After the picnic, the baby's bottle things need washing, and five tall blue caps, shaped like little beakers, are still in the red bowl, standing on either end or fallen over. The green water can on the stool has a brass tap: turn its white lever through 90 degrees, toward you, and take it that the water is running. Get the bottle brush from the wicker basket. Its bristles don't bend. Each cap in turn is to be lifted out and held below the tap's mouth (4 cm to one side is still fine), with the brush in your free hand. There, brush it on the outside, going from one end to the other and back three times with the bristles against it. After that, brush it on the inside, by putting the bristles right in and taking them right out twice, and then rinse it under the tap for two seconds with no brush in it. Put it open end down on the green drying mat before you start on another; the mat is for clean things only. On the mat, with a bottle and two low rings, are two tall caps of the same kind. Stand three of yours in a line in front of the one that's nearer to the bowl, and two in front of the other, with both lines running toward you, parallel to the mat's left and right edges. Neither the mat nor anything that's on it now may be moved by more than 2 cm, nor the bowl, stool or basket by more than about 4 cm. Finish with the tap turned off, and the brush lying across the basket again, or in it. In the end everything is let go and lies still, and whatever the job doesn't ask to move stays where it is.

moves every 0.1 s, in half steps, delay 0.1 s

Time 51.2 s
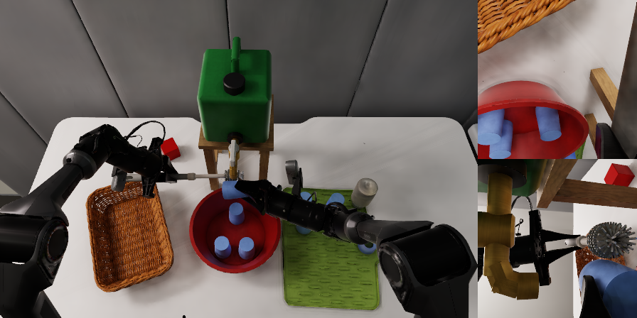C558 R495674343415520548521598498035 L454684356544589513507482598014

L537490486
L571486481
L583480483
L581476487
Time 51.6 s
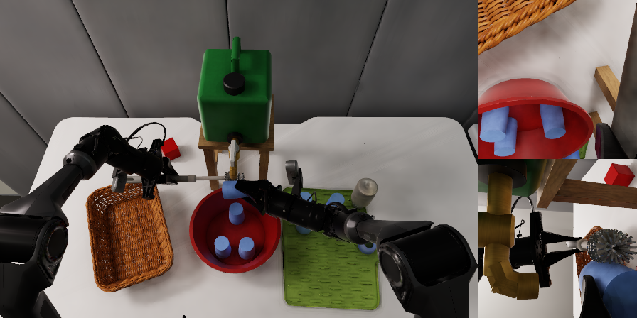C558 R495674343415520548521598498035 L457684354545589511508484598014

L570474491
L544478497
L518484499
L474494506
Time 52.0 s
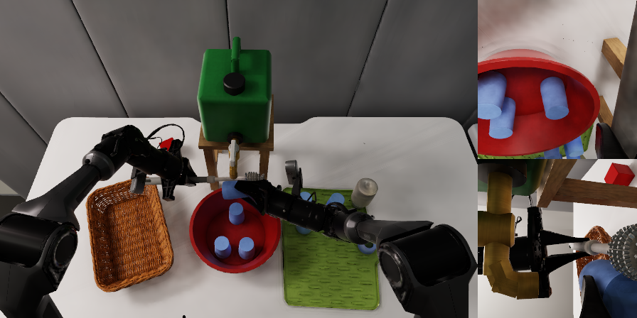C558 R495674343415520548521598498035 L468682352545589510508485599014

L441502510
L432504508
L422508505
L420510501
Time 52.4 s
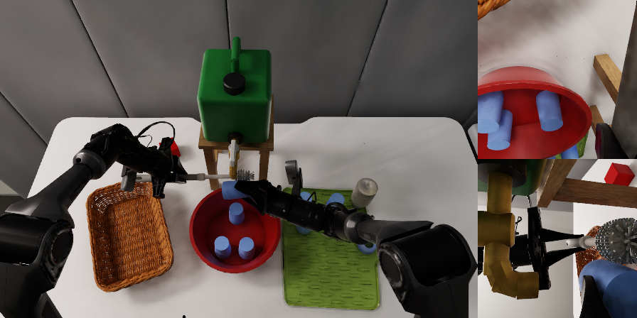C558 R495674343415520548521598498035 L460683355544589513507483598014

L424510497
L479500491
L537490486
L571486481
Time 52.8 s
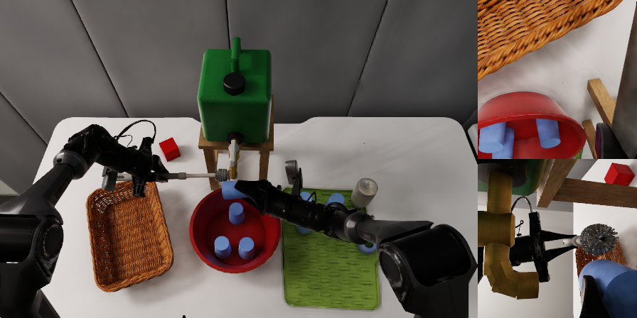C558 R495674343415520548521598498035 L451684356544589514507482598014

L583480483
L581476487
L570474493
L544480497
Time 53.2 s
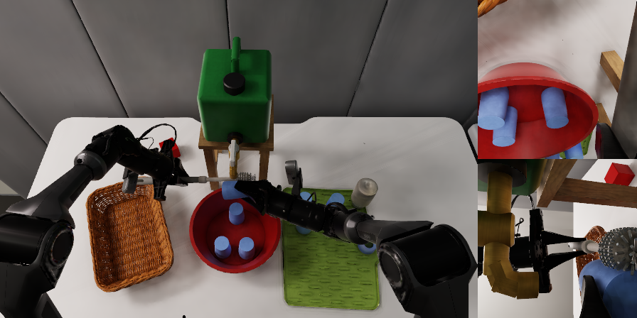C558 R495674343415520548521598498035 L464683353545589510508485599014

L518486499
L474496506
L441502510
L430504509
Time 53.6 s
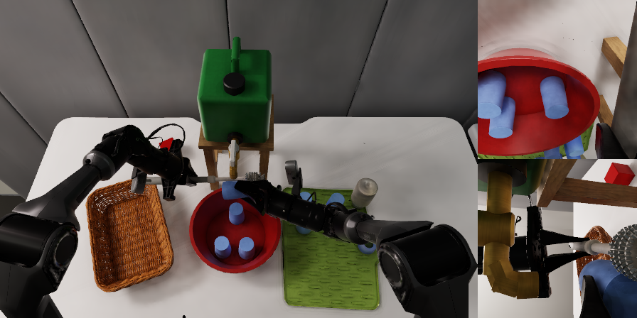C558 R495674343415520548521598498035 L467682353544589510508485599014

L420508505
L420510503
L428508499
L439508494498496496490
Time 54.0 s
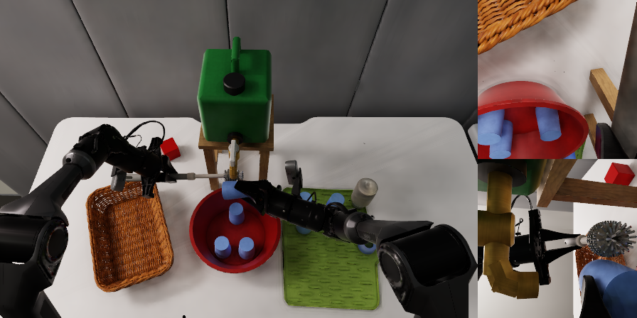C558 R495674343415520548521598498035 L453684356544589513507482598014

L447510491498490496490
L452516471496492496490
L453516455
L466512446
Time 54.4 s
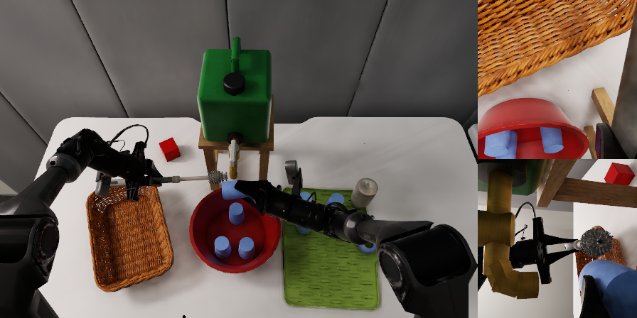C558 R495674343415520548521598498035 L444687353544589513503484599014

L481508447
L522494465
L555484480
L566480492
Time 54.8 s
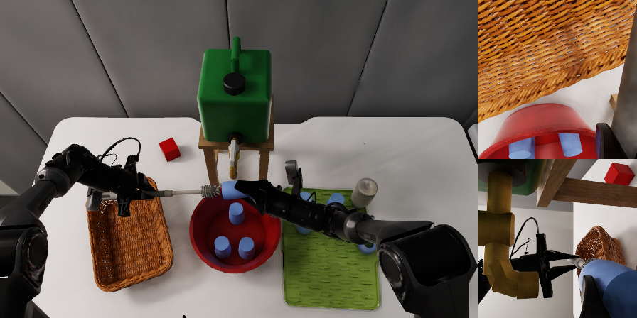C558 R495674343415520548521598498035 L443688346544589512504485599014

L574478493
L578478493
L566480494
L538484500
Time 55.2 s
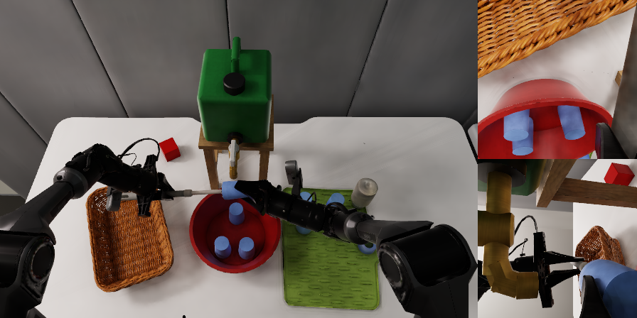C558 R495674343415520548522598498035 L455686344545589512503485599014

L512488501
L470498506
L440504506
L430508507
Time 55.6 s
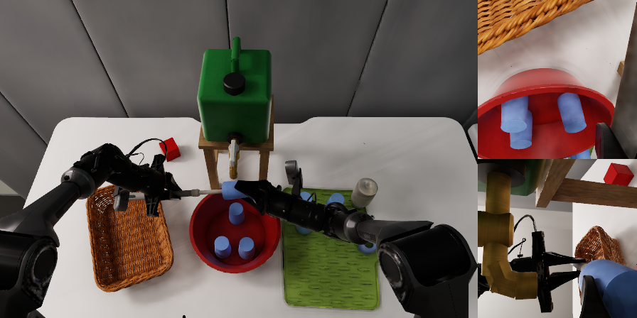C558 R495674343415520548522598498035 L457685345544589512503485599014

L424512501
L422514497
L428516495
L485506491
